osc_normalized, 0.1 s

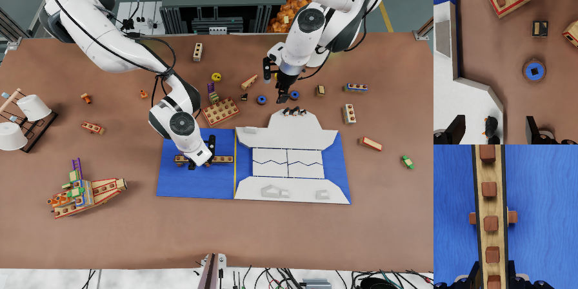R 585 -82 61, 0 -1 -100, 100 -2 0, 32. L 336 274 173, 0 0 -100, -100 3 0, 69. Camera 826 30 936, -33 -2 -94, 0 100 -2

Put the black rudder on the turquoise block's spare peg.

[-0.010, -0.002, 0.048, 0.001, 0.006, -0.003, 1.00, -0.006, -0.006, -0.005, -0.011, -0.001, 0.050, -0.30]
